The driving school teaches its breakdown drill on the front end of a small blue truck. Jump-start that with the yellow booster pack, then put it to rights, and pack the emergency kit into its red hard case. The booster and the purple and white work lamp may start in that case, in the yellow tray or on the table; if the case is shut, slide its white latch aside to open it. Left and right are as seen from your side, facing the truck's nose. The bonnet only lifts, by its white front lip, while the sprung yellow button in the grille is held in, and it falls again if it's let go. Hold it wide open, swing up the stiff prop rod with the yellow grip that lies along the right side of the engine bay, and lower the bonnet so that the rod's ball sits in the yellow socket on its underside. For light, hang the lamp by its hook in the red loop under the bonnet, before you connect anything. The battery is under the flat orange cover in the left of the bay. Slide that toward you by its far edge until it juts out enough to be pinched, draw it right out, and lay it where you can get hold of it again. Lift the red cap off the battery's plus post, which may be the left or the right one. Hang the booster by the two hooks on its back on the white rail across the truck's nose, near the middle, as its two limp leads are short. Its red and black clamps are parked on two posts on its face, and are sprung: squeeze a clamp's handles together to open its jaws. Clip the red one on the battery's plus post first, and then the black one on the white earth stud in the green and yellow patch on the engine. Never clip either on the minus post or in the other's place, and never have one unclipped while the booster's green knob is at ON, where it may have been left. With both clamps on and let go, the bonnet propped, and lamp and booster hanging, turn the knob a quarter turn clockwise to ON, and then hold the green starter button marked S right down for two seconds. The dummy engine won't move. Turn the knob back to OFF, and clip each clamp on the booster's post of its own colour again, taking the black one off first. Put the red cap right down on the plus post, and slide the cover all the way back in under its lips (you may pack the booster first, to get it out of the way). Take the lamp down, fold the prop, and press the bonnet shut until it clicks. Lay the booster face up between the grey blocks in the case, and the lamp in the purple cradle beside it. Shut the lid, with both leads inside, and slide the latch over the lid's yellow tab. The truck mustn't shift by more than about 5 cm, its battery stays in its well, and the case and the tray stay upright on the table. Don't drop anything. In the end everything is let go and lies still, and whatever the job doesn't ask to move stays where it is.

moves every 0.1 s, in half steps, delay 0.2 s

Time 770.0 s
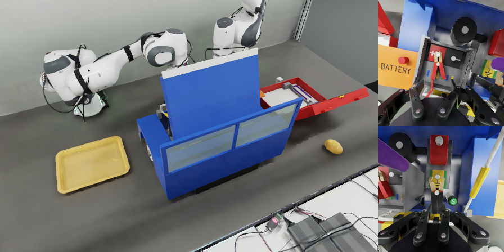C545 R490708495504600493412500453030e372659475 L537706512502600497423500436076e589606617

R502546498494502496490
R504556496492504497490
R504546496492504497490e490502497
R502542496494504496490e492498499
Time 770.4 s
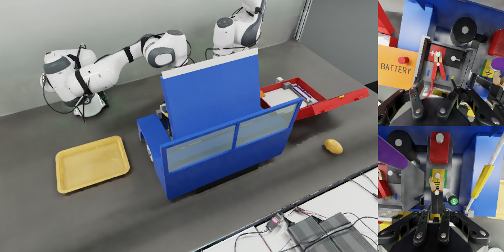C545 R490711495504600493412500452030e372660474 L537706512502600497423500436076e589606617

R501536492494502496490
R499528488492502499490
R499526486492502499490
R501524488492502499490
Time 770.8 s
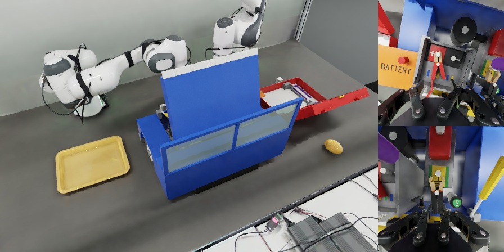C545 R490717496505600494412502453030e371661474 L537706512502600497423500436076e589606617

R501520488492502499490
R501516490492502499490
R501514490492504499490
R503512488492504499490
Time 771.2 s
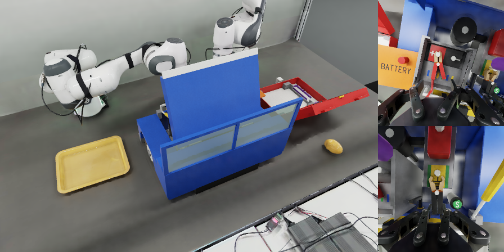C545 R490719496505600493412501453030e371662473 L537706512502600497423500436076e589606617

R503510484492504499490
R507510480492502499490e500484504
R508510475494502498490e502484504
R510510471492502501490
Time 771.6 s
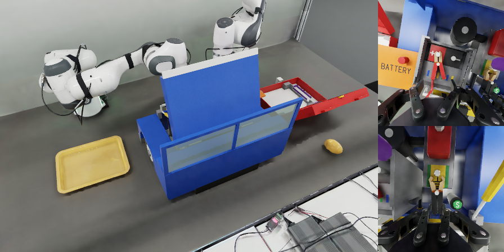C545 R490719496505600493412501453030e371662473 L537706512502600497423500436076e589606617

R506506472492502501490
R506508474492502503490
R504508474492502503490
R504508474492502503490
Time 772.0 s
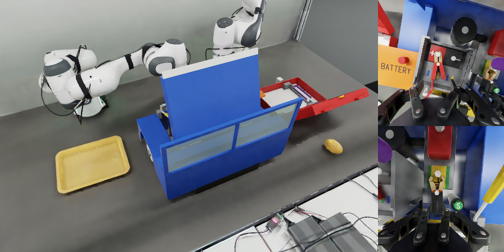C545 R491719495506600494412503453030e370662473 L537706512502600497423500436076e589606617

R504508474492502503490
R504508476492502503490
R504508476492502503490
R503508478490500503490
R503508480490500503490
R503508480490500503490
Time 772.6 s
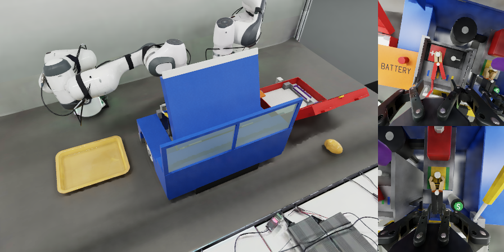C545 R491719495507600494411503454030e370662473 L537706512502600497423500436076e589606617

R503508480490500503490
R502508476490500503490
R504506472490500503490
R506506468490500503490
R506506464490500503490
R504506468490500503490
R504506472490498503490
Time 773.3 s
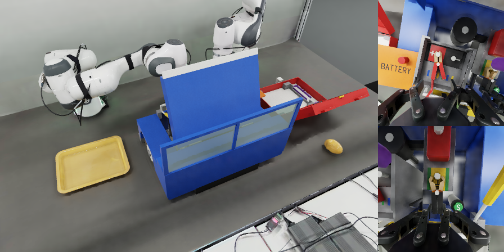C545 R491719494507600494411503455030e370662473 L537706512502600497423500436076e589606617

R502506474490498503490
R502506476490498505490
R502506476490498505490
R500506476490498505490
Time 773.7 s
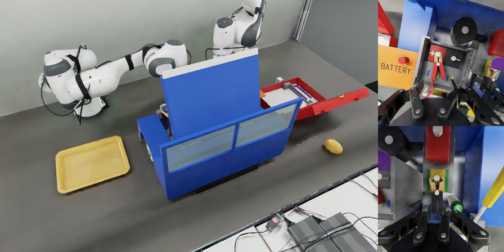C545 R492719493507600494411503455030e370662473 L537706512502600497423500436076e589606617

R501506478490498505490
R501506478490496505490
R501506478490496505490
R501506480492498503490
R501506482492500503490
R501506484494500502490
R499504490494500502490
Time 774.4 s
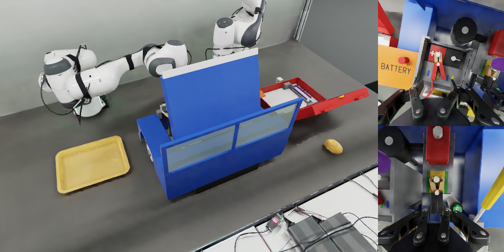C545 R492719492507599492411502454030e370661474 L537706512502600497423500436076e589606617

R500502496494500502490
R498502500494498502490
R498502500494498502540
R498502500494500502540
R498502500494500502540
R500498500494500502536
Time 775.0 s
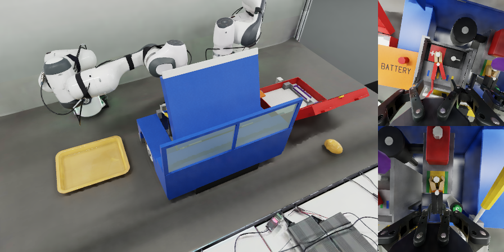C545 R492719492506599492411502454035e371661474 L537706512502600497423500436076e589606617

R498496500494500502525
R498494504496498502514
R498492502
R496494500
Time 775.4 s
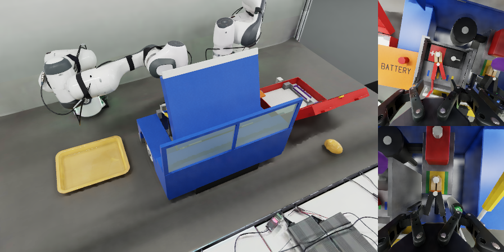C545 R492720491506599491411502454074e371661474 L537706512502600497423500436076e589606617

R496496500
R494498500
R494500500
R496502502
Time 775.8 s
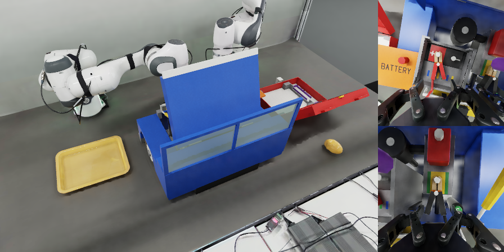C545 R492719491506599489411500454075e371659474 L537706512502600497423500436076e589606617

R496502504
R498502504
R498500504
R498500504
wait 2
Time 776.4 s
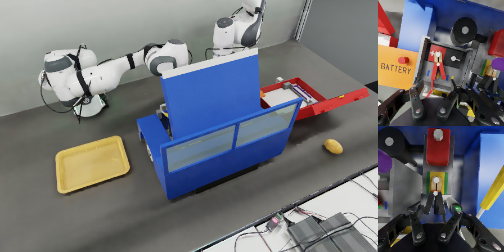C545 R492719491505599489411500454075e371659474 L537706512502600497423500436076e589606617

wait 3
R500476498
R498452498
R498434496500498498500
R497424492498496496500
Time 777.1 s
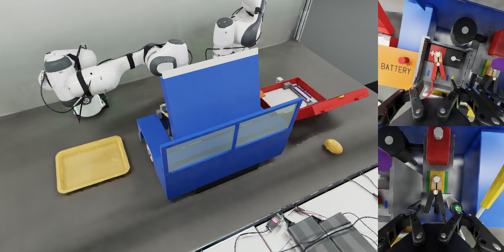C545 R491719492505599490411500454075e371659474 L537706512502600497423500436076e589606617

R495434490495484492500
R493446490495474488500
R487462491495464484500e443488488 L485490511496502494464
R484474495495458480500e429500483 L470482524491502491464
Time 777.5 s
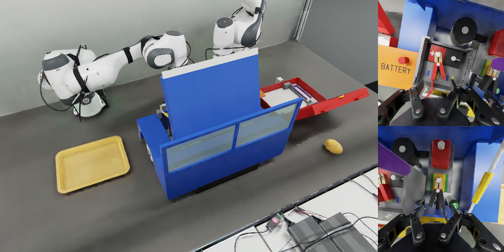C545 R492709492508599490414502450075e370657475 L537706512502600497423500436076e589606617

R480484497493458480460 L449470542487504485465
R480488499491460483460 L440462556483504481480
R484488501491464483460 L440454566478504477500
R490488501489464485460 L449456572474504474500
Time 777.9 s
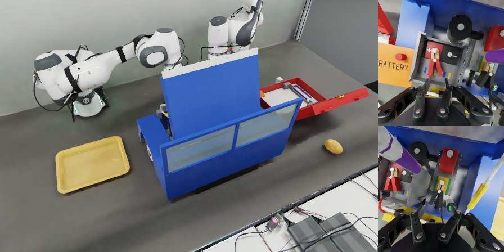C545 R490705491516598491426506433066e363656473 L530705514505600494423500437042e587605618

R494488498489464485460 L455462575472504474500
R496488498489466485467 L459468575472504474500
R496490496489466487481e459518491 L461480573472504474500
R494492496489464487495e459518491 L461488571470506474500
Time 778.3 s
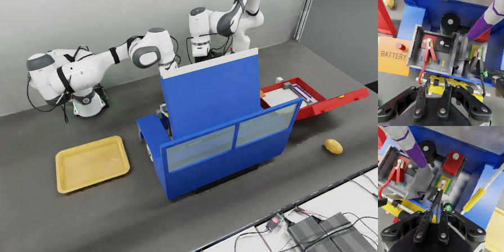C545 R487704491521597490439505421011e357656472 L517700522513598483421501439040e580603624

R494492496487464489500 L461494569470506474500
R492494495485464491500 L459502569470506474500
R492494495483464491500 L458506567468506474500
R496494494485468493500 L466508562470506476500
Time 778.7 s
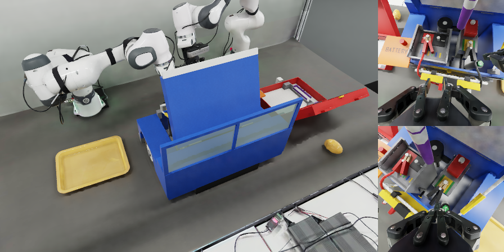C545 R485704490524597490455502411000e352656472 L506699532523592470419501442040e575601631

R494496494484466495500 L466516560470506476500
R493496492484464497500 L464526557470506474500
R495496492484468497500 L469530546476506478500
R491498493484466501500e488500499 L461546547477506480500
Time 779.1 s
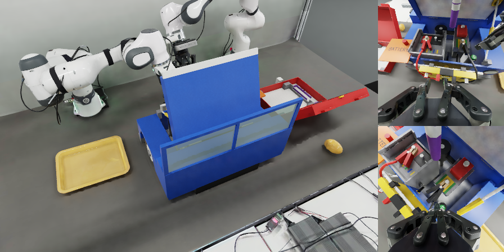C545 R482704490524596488473495404000e350655472 L497700542533581451416501445040e571602632

R489502491480464507500e492494503 L459558543474508478500
R491502491482472505500 L472552530479506483500
R489506489481470511500 L472562530477506482500
R487508489479466515500 L476566524472506478500
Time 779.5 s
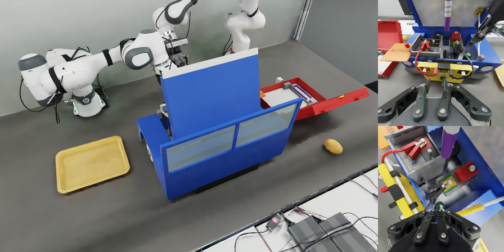C545 R481705490523596487489489401000e349655472 L491705548537570439414501449040e567604627

R487512489475462520500 L479574517464506476500
R491516491476462524500 L477584520462508474500e406572448
R495514492477468522500 L483592511460506475500e401582455
R501510492481474519500 L492592501460506475500
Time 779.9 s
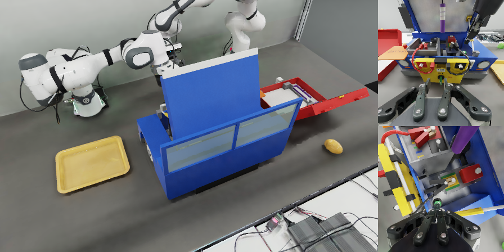C545 R478707489518597484508482402000e350655472 L486715552540554426412500453040e558611619

R507500487485484513500 L503588486458504477500
R509494485488492507500 L510586475460502479500
R511490485492496503500 L514562475473500484500
R509490485494498500500 L518552473477498486500
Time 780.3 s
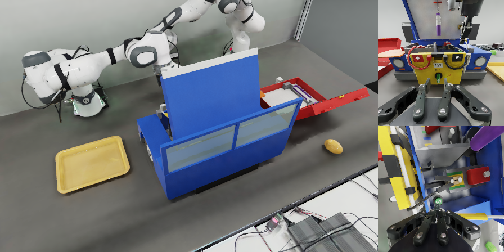C545 R476710490511597479523477405000e353653473 L484731553540528413409500459040e542625613

R509492487 L520536471479498487500
R509492487 L520526471479498487500
R509492489 L520524477481496489500
R508494493 L517520483483496491500
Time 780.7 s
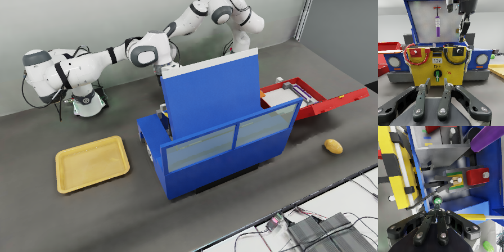C545 R476710489510597478524476406000e354652473 L486739550540516410408500460040e535635610

R508498497 L515516487487496491500
R506500500 L513512489489498493500
L513508489491498493500
L513506489491496493500
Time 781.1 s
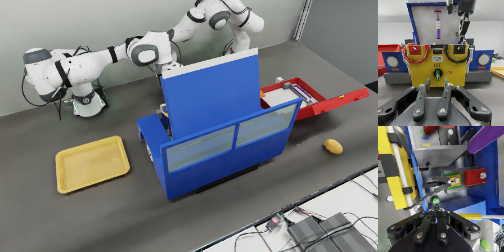C545 R477709488510597477524475406000e354651474 L487744547540508408408499460040e531642609

L515506489491496493500e495530486
L513506489491496493500e497532484
L513506491494496494500
L514504495498496494500
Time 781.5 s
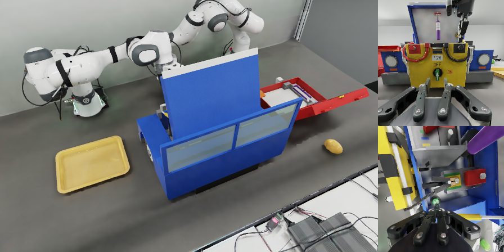C545 R477709488510597476524475406000e355650474 L488745546539503408408499461040e529645609

L514500495500494496500
L514494495500494496500
L514492495500494496500
L514492497502494496500
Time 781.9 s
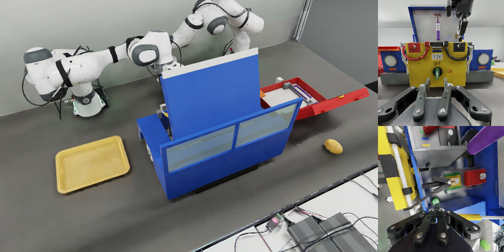C545 R477709488510597476524475406000e355650474 L488747546539501408408498461040e528648608

L512496497502496496500
L512500499
L510500499
L506502502
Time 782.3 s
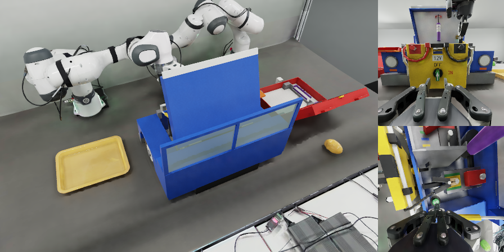C545 R478709488510597476524475406000e355650474 L489746545540499408408498460040e529648608

L504502504
L502500504
L500500504
hold
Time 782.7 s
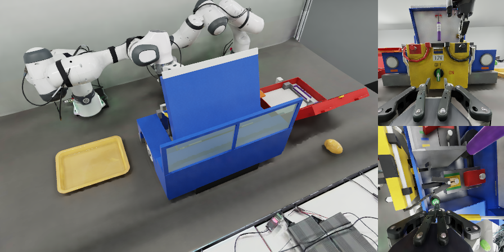C545 R478709488510597476524474406000e355650474 L490746545541500409409500459040e529648607

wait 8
L509496485
L512496471
L514494465
L515494459
L509494459
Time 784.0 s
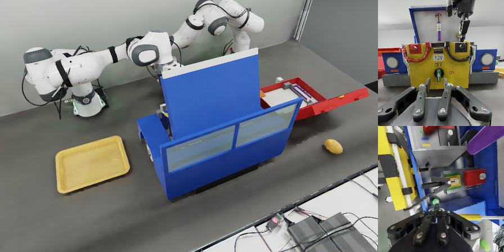C545 R477709488510597476524474406000e355650474 L490746544541500409409500459040e530648606

L503496462e519496481
L494494468500506502500e517498483
L492494470500506502500
L492496472500506502500
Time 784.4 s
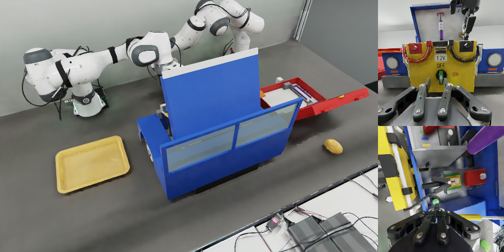C545 R477709488511597477524475406000e355651474 L494746540544499410410500456040e531648605

L492498472500508502500
L492498472500508502500
L492500474502508500500
L491502479502508500500e517502483
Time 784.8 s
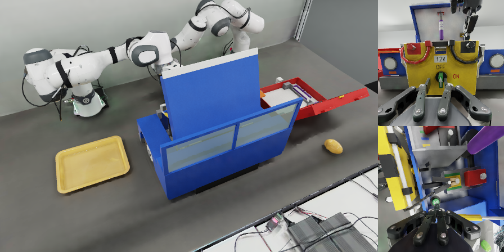C545 R477709488511597477524475406000e354651473 L495745538544499410410500456040e532648603

L489500483502508500500e515502483
L487502487502508502500
L489502489500506502500
L489502491500506500500
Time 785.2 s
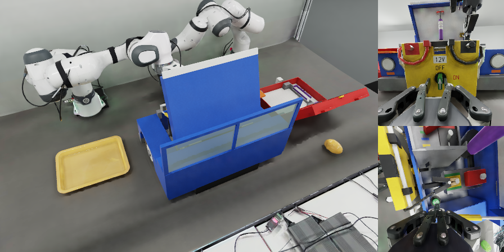C545 R478709488511597477524475406000e354651473 L495745536544499410410500456040e534648602

L491504493
L496504496
L498502498
hold
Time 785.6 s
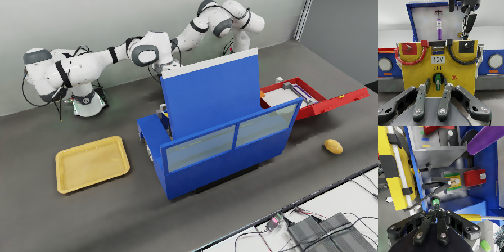C545 R478709488511597477524475406000e354651473 L494745535542499409409500458040e534649601

hold
L500498498500500500460
L500498498500500500460
L500498498500500500461
